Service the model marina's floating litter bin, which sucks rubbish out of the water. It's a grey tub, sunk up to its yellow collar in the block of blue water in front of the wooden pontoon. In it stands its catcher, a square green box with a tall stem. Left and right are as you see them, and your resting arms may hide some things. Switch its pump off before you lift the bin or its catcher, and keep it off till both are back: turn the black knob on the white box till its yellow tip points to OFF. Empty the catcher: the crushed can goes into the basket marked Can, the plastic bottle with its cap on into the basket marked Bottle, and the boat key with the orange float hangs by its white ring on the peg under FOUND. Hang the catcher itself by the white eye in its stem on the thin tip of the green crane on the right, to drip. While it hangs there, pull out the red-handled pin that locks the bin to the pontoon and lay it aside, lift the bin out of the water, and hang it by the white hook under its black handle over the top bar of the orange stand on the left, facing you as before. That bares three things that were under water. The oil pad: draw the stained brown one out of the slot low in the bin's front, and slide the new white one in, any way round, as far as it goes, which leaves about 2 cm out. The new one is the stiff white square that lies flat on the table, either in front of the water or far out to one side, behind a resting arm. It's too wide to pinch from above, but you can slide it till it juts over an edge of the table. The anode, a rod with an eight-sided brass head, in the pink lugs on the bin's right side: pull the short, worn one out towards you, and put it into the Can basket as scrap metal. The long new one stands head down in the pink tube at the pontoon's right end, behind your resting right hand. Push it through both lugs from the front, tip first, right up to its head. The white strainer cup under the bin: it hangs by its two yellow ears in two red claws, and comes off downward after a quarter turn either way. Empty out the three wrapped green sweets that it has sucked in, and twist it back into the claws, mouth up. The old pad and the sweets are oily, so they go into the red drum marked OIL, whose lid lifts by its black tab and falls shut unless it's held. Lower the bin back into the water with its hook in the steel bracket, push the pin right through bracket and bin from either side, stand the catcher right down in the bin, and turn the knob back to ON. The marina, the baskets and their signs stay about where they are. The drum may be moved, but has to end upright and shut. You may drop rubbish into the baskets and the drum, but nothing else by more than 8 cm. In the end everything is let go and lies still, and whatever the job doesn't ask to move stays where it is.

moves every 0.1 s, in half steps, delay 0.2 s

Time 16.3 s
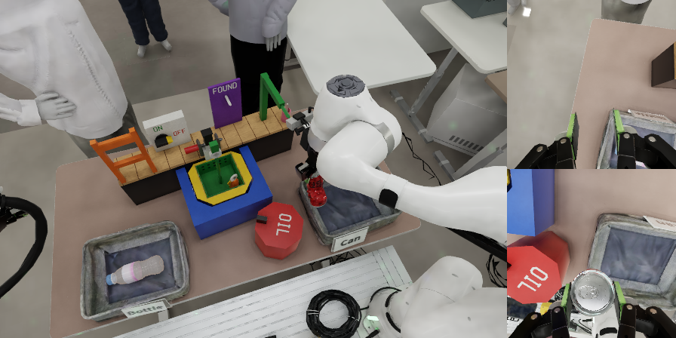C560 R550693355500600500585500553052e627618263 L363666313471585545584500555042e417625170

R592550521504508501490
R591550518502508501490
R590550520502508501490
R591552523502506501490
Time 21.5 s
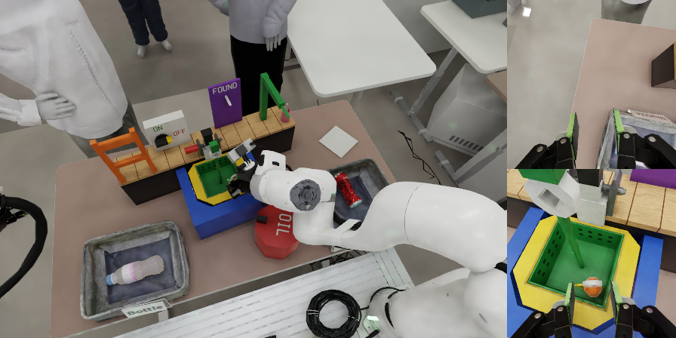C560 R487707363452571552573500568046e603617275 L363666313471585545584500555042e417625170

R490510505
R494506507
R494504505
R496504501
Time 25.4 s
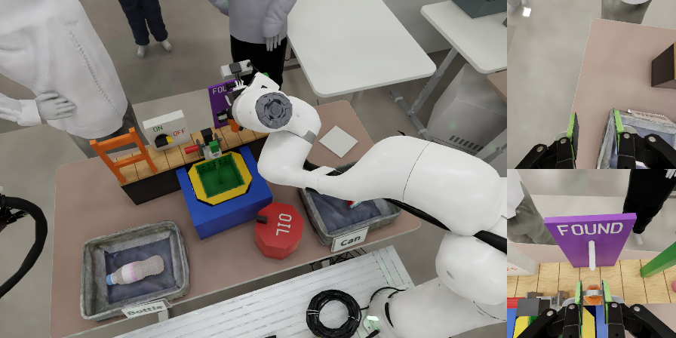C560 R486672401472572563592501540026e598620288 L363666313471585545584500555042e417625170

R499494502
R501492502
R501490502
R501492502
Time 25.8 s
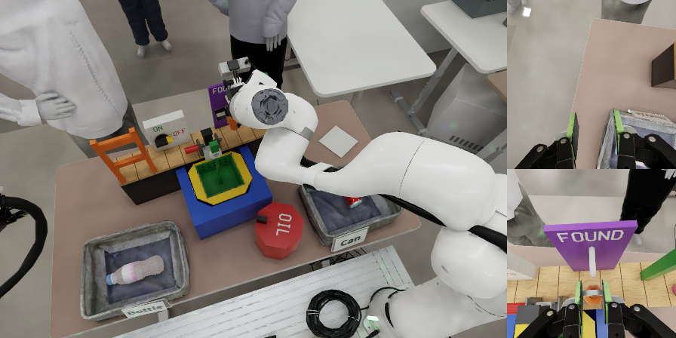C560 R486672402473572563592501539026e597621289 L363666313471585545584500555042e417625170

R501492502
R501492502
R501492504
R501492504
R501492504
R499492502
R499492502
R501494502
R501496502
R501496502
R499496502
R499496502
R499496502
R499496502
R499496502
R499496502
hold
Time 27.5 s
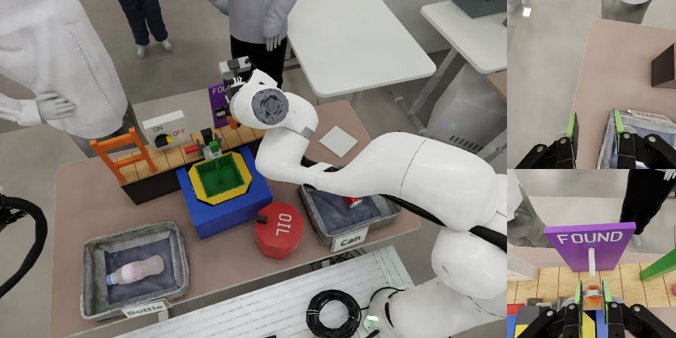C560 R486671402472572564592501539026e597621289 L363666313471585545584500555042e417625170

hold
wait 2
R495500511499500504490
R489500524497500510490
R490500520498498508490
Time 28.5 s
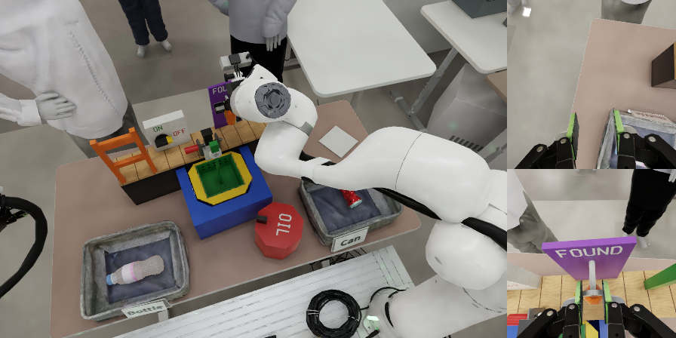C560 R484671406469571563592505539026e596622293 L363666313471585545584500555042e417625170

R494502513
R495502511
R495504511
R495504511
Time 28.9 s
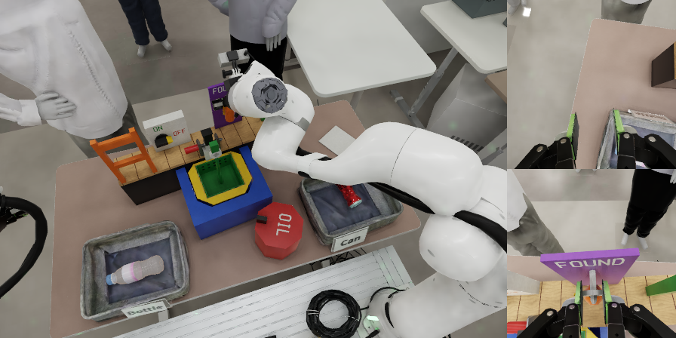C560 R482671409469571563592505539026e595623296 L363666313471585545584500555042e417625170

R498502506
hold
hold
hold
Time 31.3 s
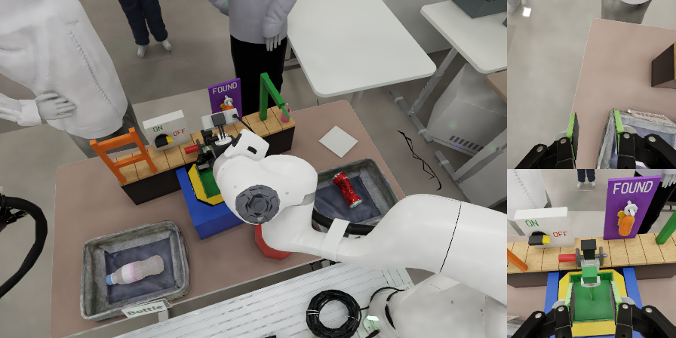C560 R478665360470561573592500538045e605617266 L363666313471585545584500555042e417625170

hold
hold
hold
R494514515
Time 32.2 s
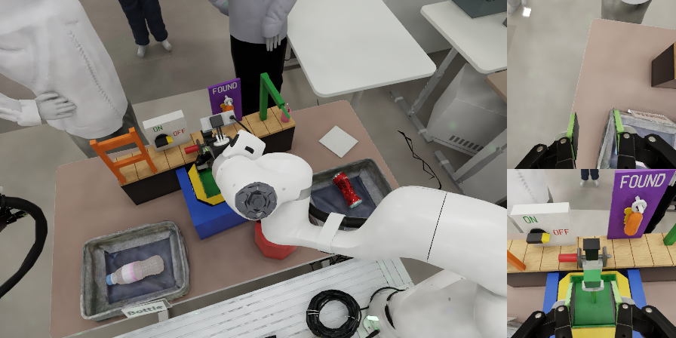C560 R476670365469562572592500539045e603617270 L363666313471585545584500555042e417625170

R492512514
R494510515
R494508513
R493508510
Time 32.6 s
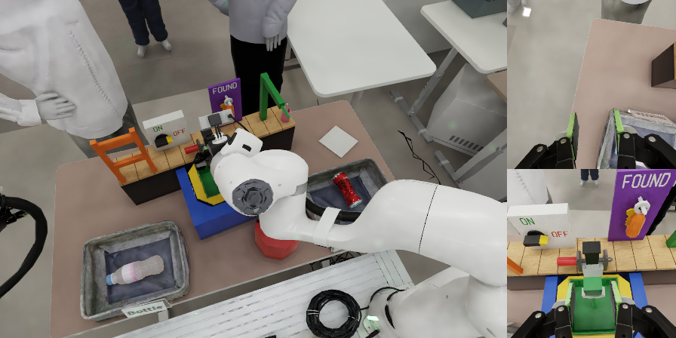C560 R475673368469562572592500539045e601618274 L363666313471585545584500555042e417625170

R494504507
R496504505
R498502506
R497502503499500502460
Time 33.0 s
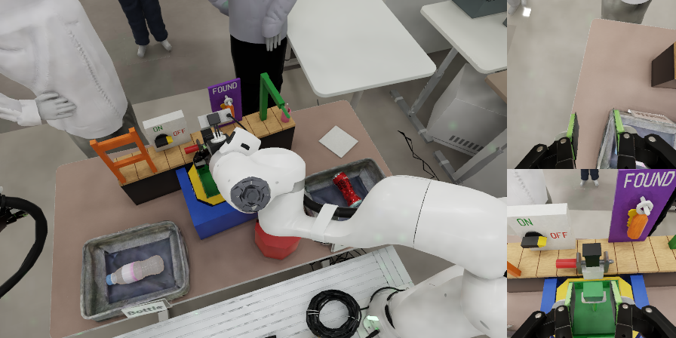C560 R474674369469562573592500539045e600618275 L363666313471585545584500555042e417625170

R498500501499500502460
R500500500500500500460
R500500500500500500468
R500500500500500500477
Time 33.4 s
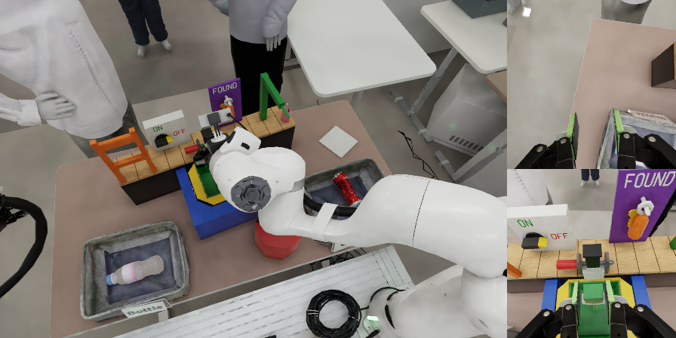C560 R474674370469561572592501539024e600618275 L363666313471585545584500555042e417625170

R500500500500500500477
R500486500500500500477 L523506515496514505500
R501472498 L545512530493526510500
R502450499 L573520549490538514500
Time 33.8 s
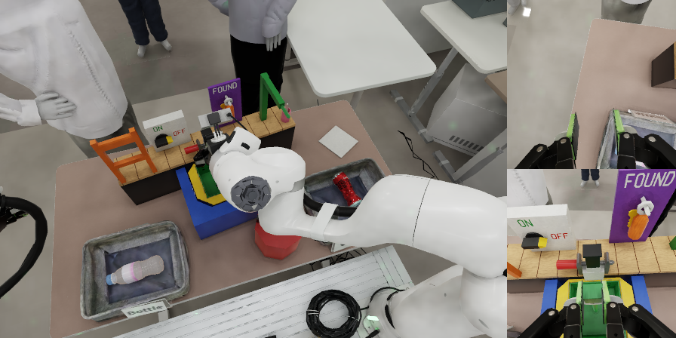C560 R473674370468561572592501539023e600618275 L364666313471585545585501553042e417625171

R503438497 L579522557488548519500
R503428497 L586522561488550519500
R503422497 L583522558488548519500
R502440499 L583522558488550519500
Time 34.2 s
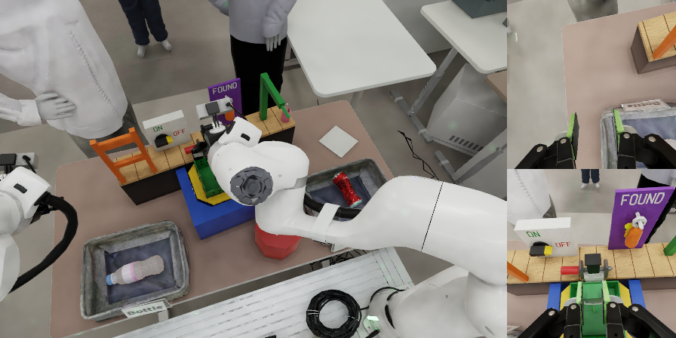C560 R474661369468561573592501539023e601617273 L382671324477585547597517518042e412623176

R500460500 L583522558488550519500
R526486497 L585522558488546519494
R552494492 L584520560490546520494
R590498485 L584520560491542522495
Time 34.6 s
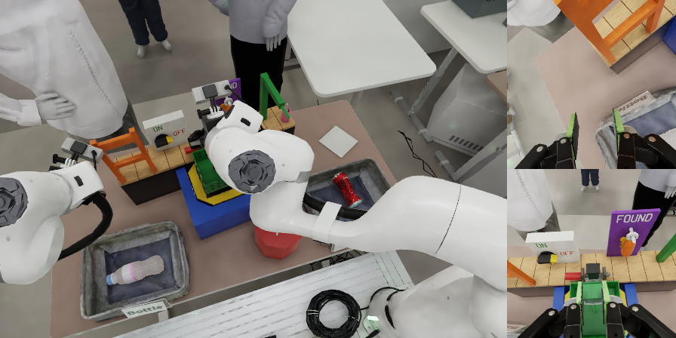C560 R475652369469562572592501539023e604617269 L401676336482586547593531479040e410619187

R604498480 L583522558493538523500
R610502493 L585522558497536524500
R605504504 L584520560499532525500
R599508525 L581522559503528526500
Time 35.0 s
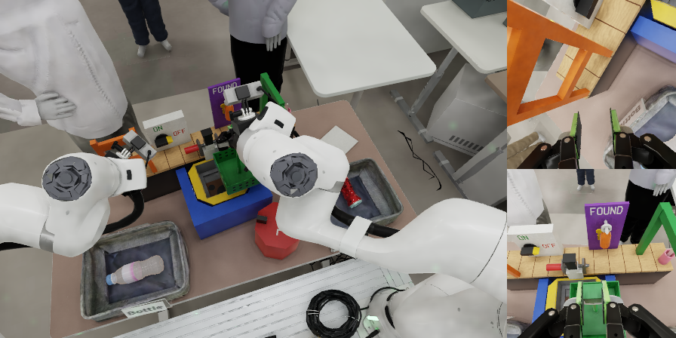C560 R496651367469561573592500539023e614618257 L420681349482585549575544450035e412617200

R596506536 L584520560505526526500
R593506544 L584522560507524525500
R591508545 L582520562509522526500
R568506532 L584520562509522528500
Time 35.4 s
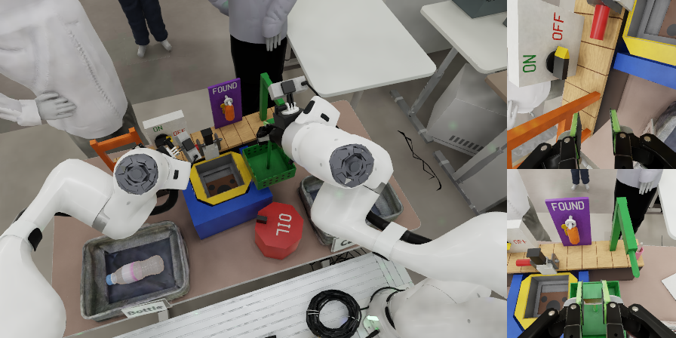C560 R518653374469561573592501539023e624619249 L439685361477580555553558438035e419616213

R544504521 L586522561509522528500
R513498504 L563514548507516519500
R504498501 L538510532505508512500
R497498497 L509500513502504507500
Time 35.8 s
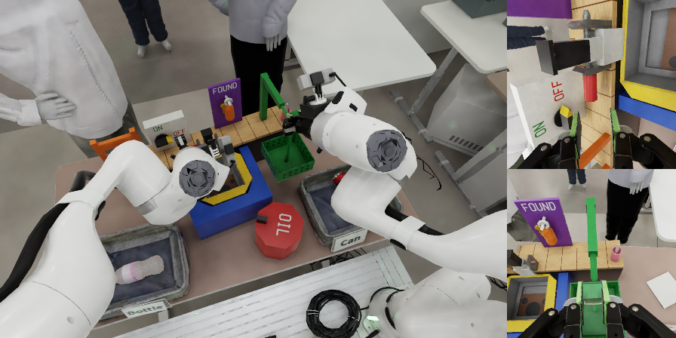C560 R528654380469562572592501539023e628620248 L456690372473572564531569435035e424617225

L503500505
hold
hold
R495498509
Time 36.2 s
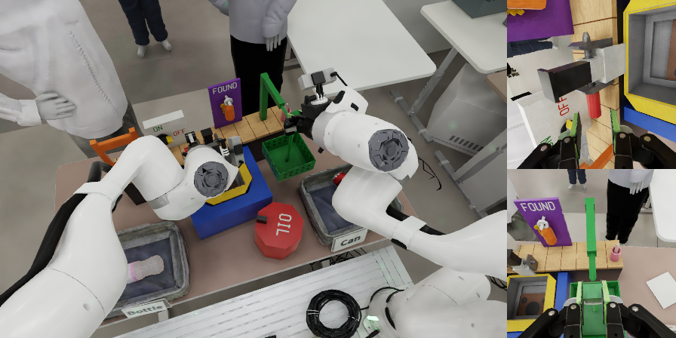C560 R528654380469561572592501539023e628620249 L458690374472571565527571435035e426618228

R492498521
R487498530
R487500530
R492500521
R496500513
R496500513
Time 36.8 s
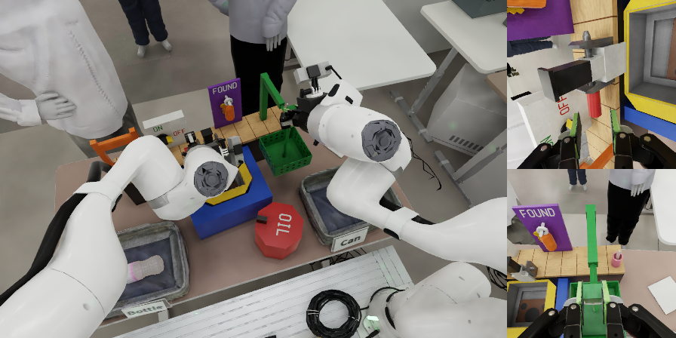C560 R526654385468562572592501539023e625619252 L457690374472571565527571435035e426618228

R494500515
R493500517
R493500517
R496500513
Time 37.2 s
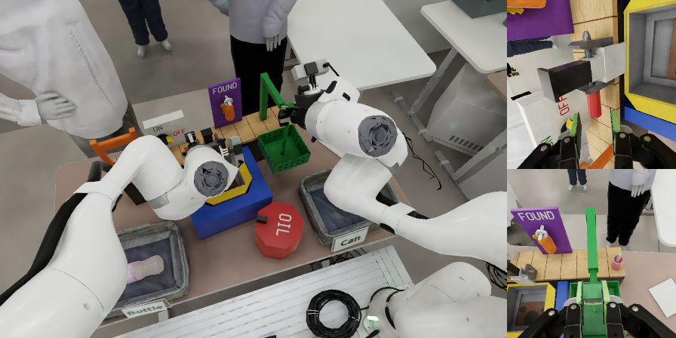C560 R525654387468562572592501539023e623618254 L457690374472571565527571435035e426618228

R498502508
hold
hold
hold
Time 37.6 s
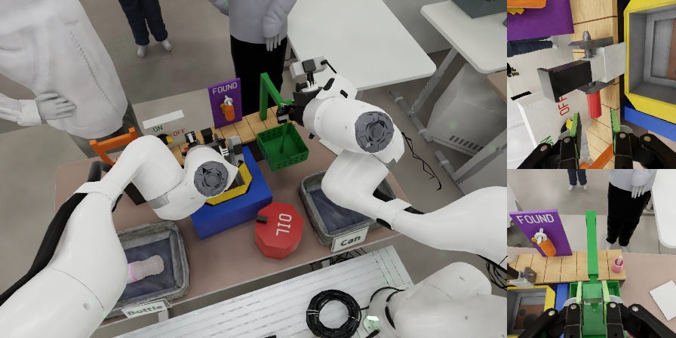C560 R524654388468562572592501539023e622618256 L457690374472571565527571435035e426618229

R500500500500500500519 L494516515
R500500500500500500519 L487534530
R500500500500500500519 L486544542
R502502501500500500511 L486540540
L492516521
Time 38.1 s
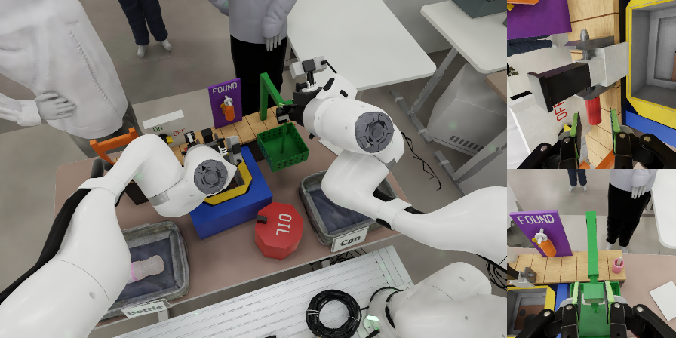C560 R524654388468561572592501539041e622618256 L455696379472571565527571435035e427619233

R508490488 L498504508
R511482476
R513480470 L500500500
R507494483
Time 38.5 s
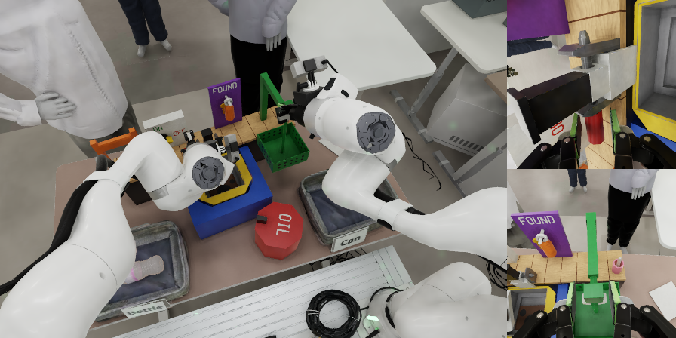C560 R525652386468561573592501539042e623618254 L454699382472571565527571435035e428621237

R505498491 L500502500499500498465
R505496491 L500500500499500498465
R506492485 L500500500500500500468
R508494486 L500500500500500500479
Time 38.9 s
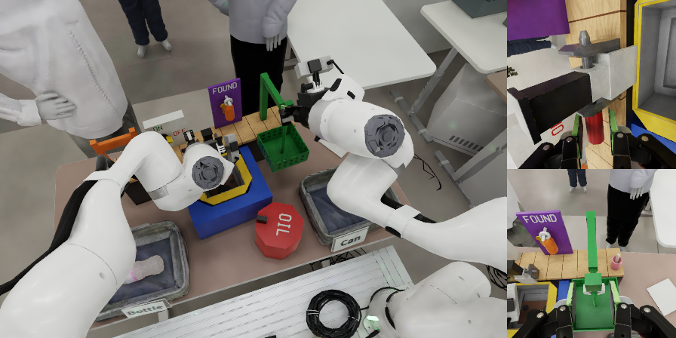C560 R526650384468561573592501539042e626619252 L454699382472571565528570435027e428621237

R506496487 L500500500500500500480
R505494489 L502500501501500498480
R505494489
R504498493
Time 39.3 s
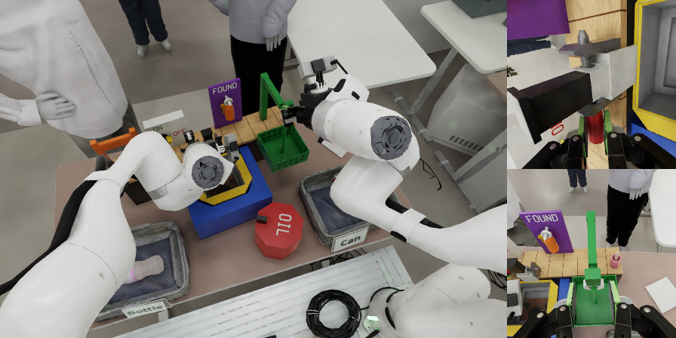C560 R527648381468561573592501539042e627620249 L454699382472571565528570435021e428621237

R503502497
R501506498
R501504498
hold
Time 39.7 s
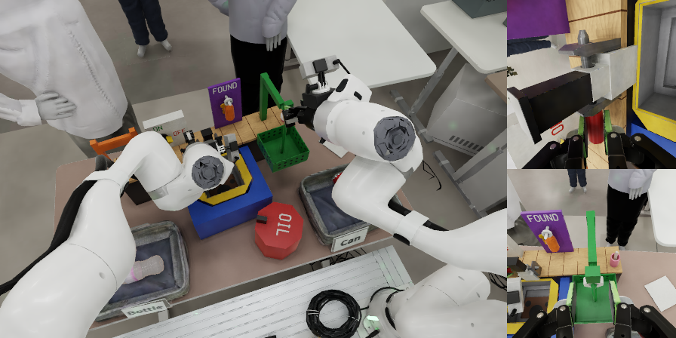C560 R528647380468561573592501539042e628620249 L454699382472571565528570435021e428621237

hold
hold
L488498492498502499490
L475498486496502499490
L454498478
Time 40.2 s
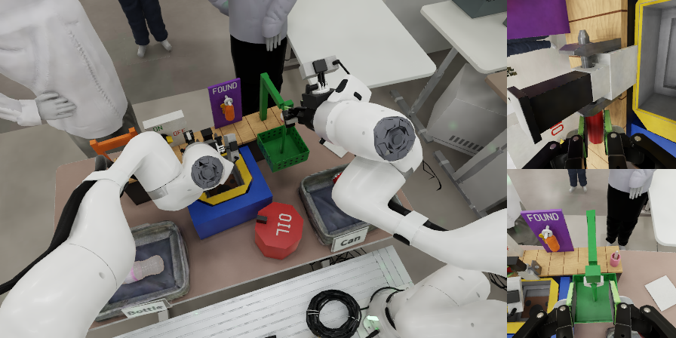C560 R528647380468561572592501539042e628620249 L454699382472571565528570435021e427620236

L447498474496500499490
L468498482
L473498486
L473498486498500499490
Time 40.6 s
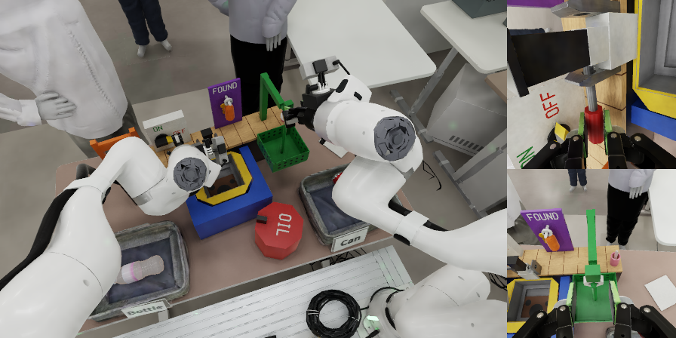C560 R528647380468561572592501539042e628620249 L444699378473573563529568433021e425619232

L466498482
L479498487
L488500490
L486500492
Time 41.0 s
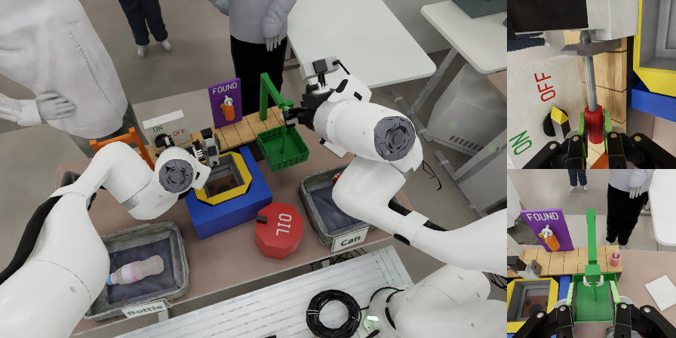C560 R528647380468561572592501539042e628620249 L439698376474574562530568433021e423618229

L480498490
L482498491498500499490
L486500490
L488500490
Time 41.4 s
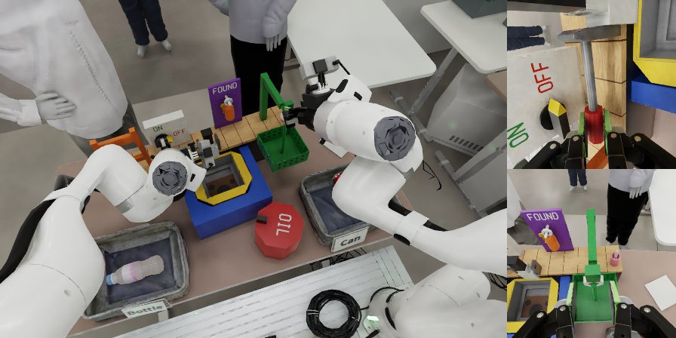C560 R528647380468561572592501539042e628620249 L436698375474574562530567432021e422618228

L484498489
L490498493
L495500496
hold
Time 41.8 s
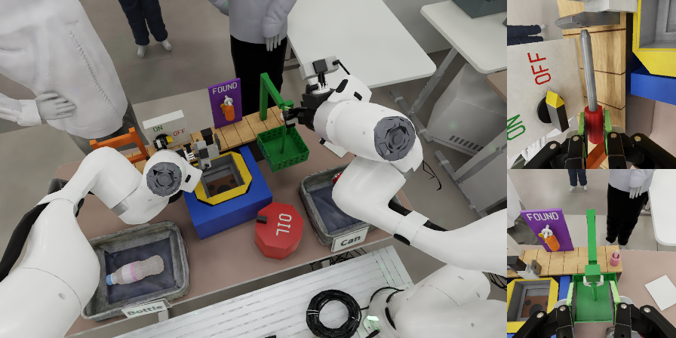C560 R528647380468561572592501539042e628620249 L434698374474574562530567432021e422617227

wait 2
L508492481
L515486463
L524478438498498499490
L528476427496494499490
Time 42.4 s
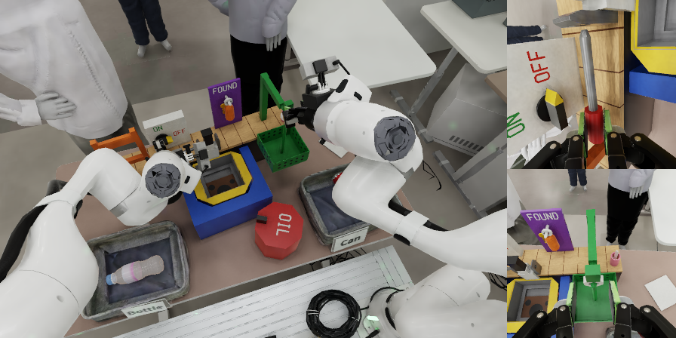C560 R528647380468561572592501539042e628620249 L436697371474574562530567432021e421617223

L543492417493474490490
L556508408489454480490
L567520407485444475490
L564520410484440470490
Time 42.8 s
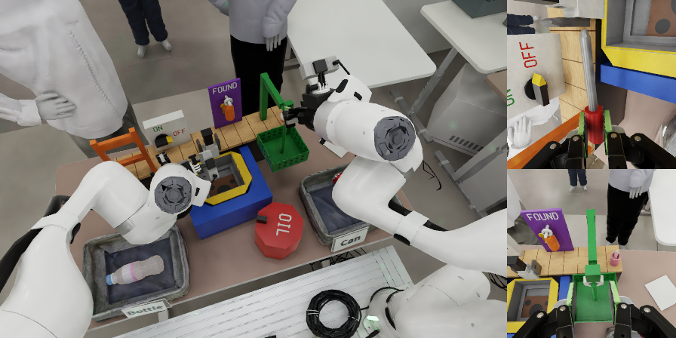C560 R528647380468561572592501539042e628620249 L445696354470579553548560436021e421616214

L559520411484440470490
L564520410485440473490
L569522408483438472490
L568520410484438470490
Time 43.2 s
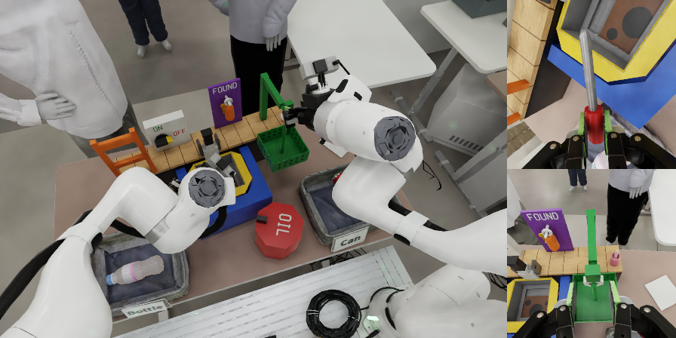C560 R528647380468561572592501539042e628620249 L459701335471591529584539462021e423616212

L565522413484438470490
L564522410485440473490
L564530408485442473490
L564538410486442471490
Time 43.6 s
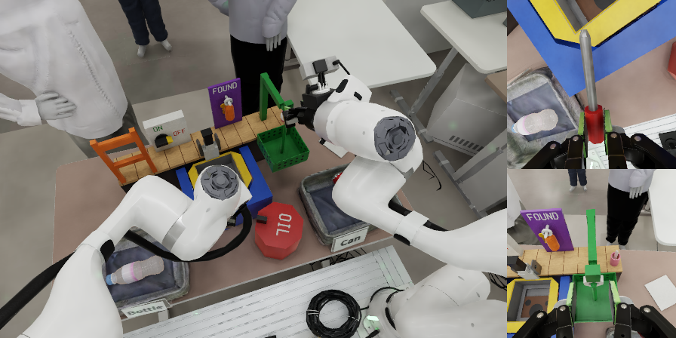C560 R528647380468561572592501539042e628620249 L474706316484598507599516504021e423616210

L548566431490456476490
L536586450492468483490
L521606473496482493490
L509610490499494498490
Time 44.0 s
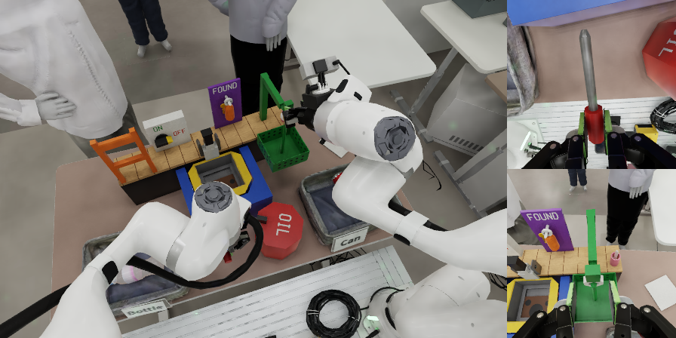C560 R528647380468561572592501539042e628620249 L485718301501600495593501537021e423616209

L504606501
L500598500
L499562502
L499536502
